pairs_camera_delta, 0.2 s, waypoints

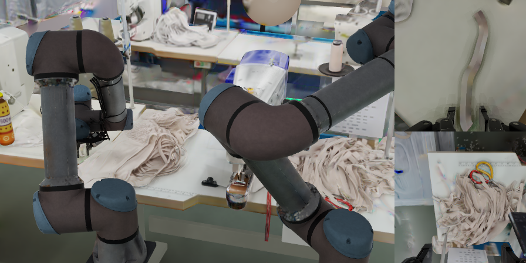R 525 -108 1379, 14 58 80, -96 -11 24, 88. L -448 84 1917, -13 71 69, 91 -19 37, 33. Camera 945, 0 -90 -45

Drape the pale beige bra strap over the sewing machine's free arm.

L: position x=+0 y=+3 z=+2 rotation rx=+0.1 ry=-0.2 rz=+0.0 grip=-1
